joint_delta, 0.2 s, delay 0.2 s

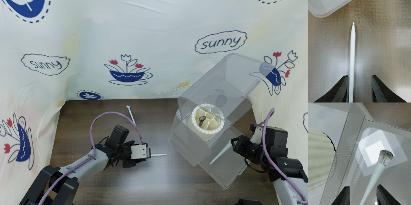R joints -8 57 45 -47 -13 24, 253 -307 177, 52 16 -84, -37 -85 -39, 29. L joints -29 96 40 -10 35 50, 235 69 54, 1 -67 -74, -100 -4 2, 26. Camera 60 40 938, 45 -3 -89, -3 -100 2

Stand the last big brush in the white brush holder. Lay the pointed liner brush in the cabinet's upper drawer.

R521613567417548633501 L500500500500500500501
